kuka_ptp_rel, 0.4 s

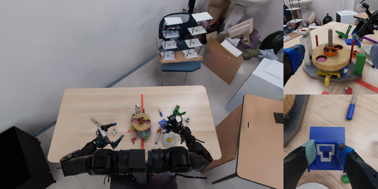R joints 8 45 -34 73 43 20 -12, 319 -171 83, 59 47 -66, 54 -84 -12, 28. L joints -5 -62 58 78 -28 -20 -63, 235 138 205, 54 -84 7, -84 -54 -1, 83. Camera -131 -18 1224, 52 1 -86, -2 -100 -2

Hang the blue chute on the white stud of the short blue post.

R: PTP_REL {A1 -8.90, A2 3.68, A3 4.40, A4 13.06, A5 10.98, A6 -5.75, A7 -4.36}
R: GRIP(14.9)
L: GRIP(83.1)
